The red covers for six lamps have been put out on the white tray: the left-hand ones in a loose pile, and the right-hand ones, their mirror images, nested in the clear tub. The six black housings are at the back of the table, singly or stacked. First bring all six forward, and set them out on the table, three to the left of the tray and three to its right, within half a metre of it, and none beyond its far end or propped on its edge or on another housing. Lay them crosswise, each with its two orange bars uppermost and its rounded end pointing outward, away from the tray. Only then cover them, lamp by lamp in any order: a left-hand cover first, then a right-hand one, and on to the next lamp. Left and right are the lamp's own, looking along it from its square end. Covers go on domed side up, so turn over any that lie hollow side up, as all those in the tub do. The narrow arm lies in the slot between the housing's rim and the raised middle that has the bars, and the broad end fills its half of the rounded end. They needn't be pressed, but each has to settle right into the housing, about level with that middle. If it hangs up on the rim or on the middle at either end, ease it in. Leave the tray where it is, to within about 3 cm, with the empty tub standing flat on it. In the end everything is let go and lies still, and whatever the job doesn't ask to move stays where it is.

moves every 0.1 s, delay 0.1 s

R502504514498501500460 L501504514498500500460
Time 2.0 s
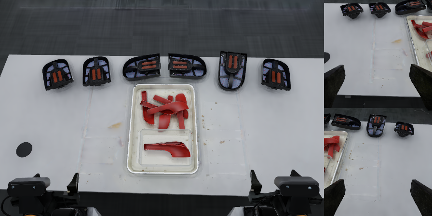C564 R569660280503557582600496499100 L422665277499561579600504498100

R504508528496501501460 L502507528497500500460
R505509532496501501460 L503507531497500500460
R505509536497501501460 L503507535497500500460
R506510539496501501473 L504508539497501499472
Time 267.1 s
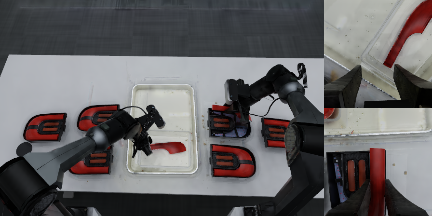C564 R552695341455589500505503600020 L477697315511598516546509412049

L510507489503521501500
L508506491503517501500
L506505493502513500500
L505506495502511500500
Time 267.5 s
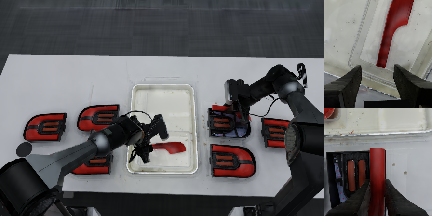C564 R552695341455589500505503600020 L479698312512598515525512404049

L505507495502510500500
L505507494501510501500
L504507494501510501500
L503507496501507500500
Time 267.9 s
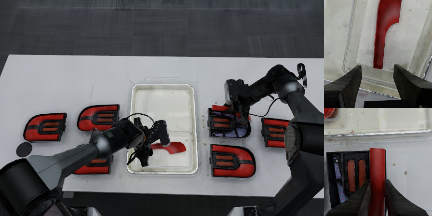C564 R552695341455589500505503600020 L480699310512598514513513402049

L502506498501503500500
L502505500
L502504501
L502504501
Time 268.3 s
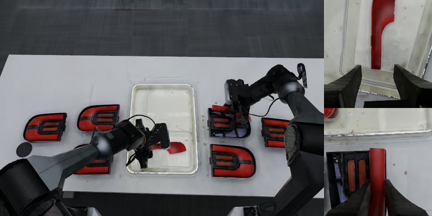C564 R552695341455589500505503600020 L480700309512598514509513401049

L502504501
L501503501
L500503500
L499503500
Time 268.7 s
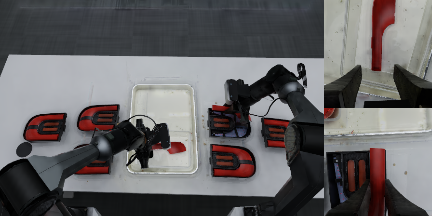C564 R552695341455589500505503600020 L481700309513598515509514401049

L499502500
hold
hold
hold
R498502499500498500490 L502513503501501499486
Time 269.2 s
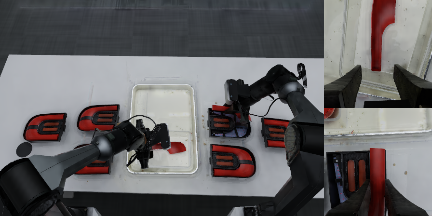C564 R552695341455589500505503600020 L481701309513598515509514401049

R497504498 L504523504503502498486
R496505498500497500490 L504523505503502498493
R496507499 L504520505504502498500
R496508499 L504517505504502497500
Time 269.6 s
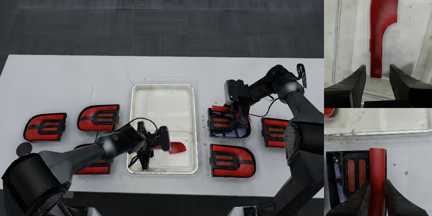C564 R552696340455589499504503600020 L482707310514598517508516402036

R497508499 L504516505503501498500
R497507498 L503513504502501498500
R497507497 L502510504
R497507497 L502508503502501499500
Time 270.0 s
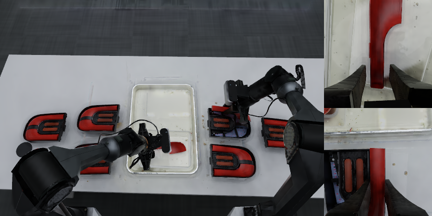C564 R552697341455589499504503600020 L483712311517597519507518402036

R497508496 L501505502
R496510496 L500503501
R496512496 L498503499
R497510496 L498503498
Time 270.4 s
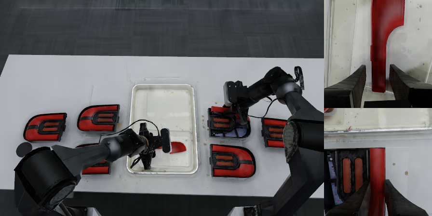C564 R552699341455589500504503600020 L484713312518596521507520402036

R497507496 L498503498
R497505496 L498503499
R497504496 L498503499
R497503496 L498503499
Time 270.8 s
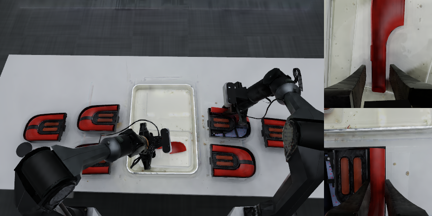C564 R552701341455589499504503600020 L484713312518596521507520402036

R497503497 L498503498
R498501498 L498503498
L498503498
L498503499
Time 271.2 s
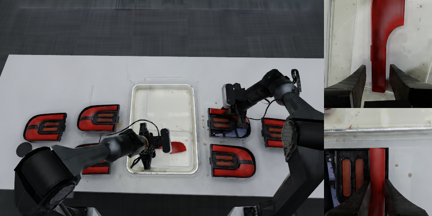C564 R551701340455589498503503600020 L484713312518596521507520402036

L498503499
L498503498
L498503498
L498503499
L498503499
R500500500500500500514 L498503499499500500464
R500500500500500500512 L498503499499500500464
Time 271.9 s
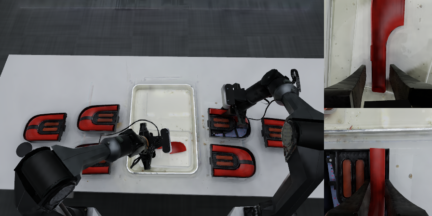C564 R551701340455589498502503600021 L484713312518596521507520402028

R500500500500500500509 L498501499500500501479
L498501499499500501480
L498501499499500501480
L498501499
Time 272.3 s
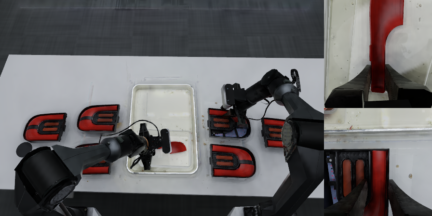C564 R551701340455589498502503600031 L484714312518596521506520402021

L499501499
hold
R503495500 L499491499
R506490500 L499481500
R509484500501500500500 L500467501500500500490
R511479500 L502454503
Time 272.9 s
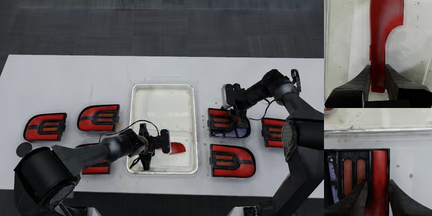C564 R551701340454589498502504600031 L482713311516597519505519402021

R510481502 L506458506503499497490
R507486502 L507459514504499496490
R505491502 L507462519503499496490
R504493501 L507462521503499496490
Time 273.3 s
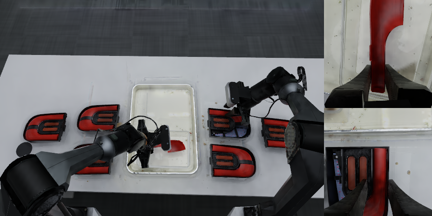C564 R553698340454589498502503600031 L482703312514597518505518402021

R504493502 L506470515503499496490
R503495502 L506476516503499496490
R502497501 L505480518503499497490
L506481519503499496490
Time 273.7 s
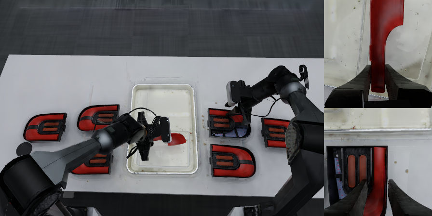C564 R553696340454589499502502600031 L482698316515597519505518402021

L506485517503500497490
L505488515502500497490
L505488514502499498490
L505487514502499497490
